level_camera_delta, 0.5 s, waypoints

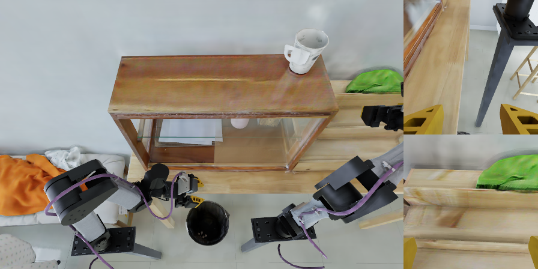R 517 580 411, -5 54 84, 100 -1 6, 93. L -24 837 237, 93 36 1, 3 -6 -100, 44. Camera 889, -2 87 49, 100 3 0

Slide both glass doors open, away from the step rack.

R450520460489521510470 L536466616508467485492
